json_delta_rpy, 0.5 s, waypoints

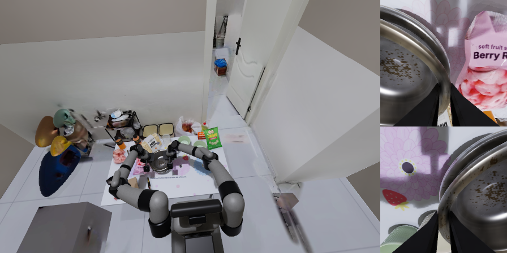R 467 144 96, 12 0 -99, 1 100 1, 13. L 465 313 93, 12 0 -99, 1 100 1, 13. Camera -105 17 1197, 63 -4 -78, -10 -99 -3

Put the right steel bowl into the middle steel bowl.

{"right": {"position": {"x": -0.2, "y": 0.9, "z": -9.4}, "rotation": {"roll": -0.2, "pitch": -0.4, "yaw": 0.4}, "grip": 0.00}, "left": {"position": {"x": -0.2, "y": 0.4, "z": -10.6}, "rotation": {"roll": -0.1, "pitch": -0.5, "yaw": 1.0}, "grip": 0.00}}
